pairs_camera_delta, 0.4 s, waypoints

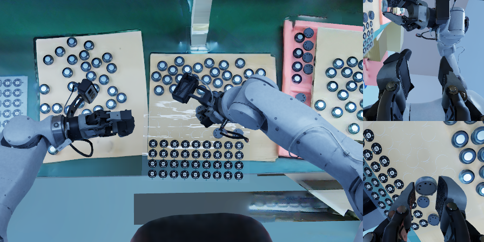R 54 -26 1227, -42 6 91, 49 -82 28, 28. L -126 -6 1128, 98 -18 1, -6 -38 -92, 34. Camera 1292, 0 -20 -98

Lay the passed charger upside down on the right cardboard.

R: position x=-3 y=-3 z=+19 rotation rx=-3.6 ry=+11.3 rz=-0.7 grip=-14 | L: position x=+0 y=+0 z=+0 rotation rx=-0.1 ry=+0.0 rz=+0.0 grip=-1
